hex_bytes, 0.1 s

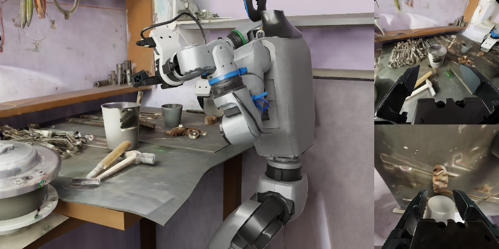R 77 213 1311, 9 97 24, -96 1 29, 51. L -77 82 862, -53 27 81, 83 -7 56, 82. Camera 272, 0 21 98, 100 1 0

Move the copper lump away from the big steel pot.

8038078278008008005E9800800800800800800000
